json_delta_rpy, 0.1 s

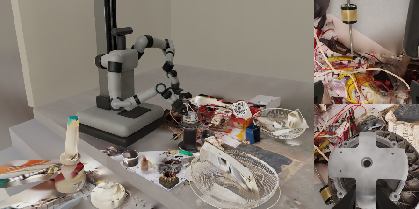R 452 77 250, 34 59 -73, 81 -58 -9, 19. L 298 185 274, -2 -1 -100, -100 -4 2, 89. Camera 1288 -1432 938, -54 77 -34, 82 58 0

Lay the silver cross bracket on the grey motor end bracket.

{"right": {"position": {"x": 0.3, "y": 0.1, "z": 0.8}, "grip": 0.00}}
